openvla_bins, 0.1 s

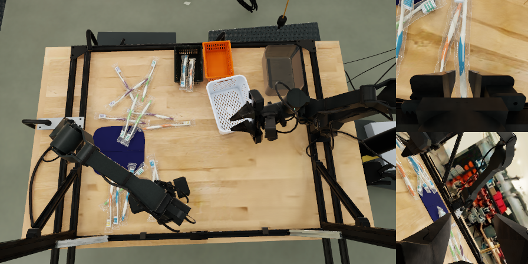R 111 -26 870, -96 27 -7, -14 -69 -71, 38. L -121 207 935, -1 19 98, 95 -31 7, 19. Camera 1027, 0 -26 -96

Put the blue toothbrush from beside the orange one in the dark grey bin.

128 128 128 128 128 128 124 140 116 122 132 148 116 0
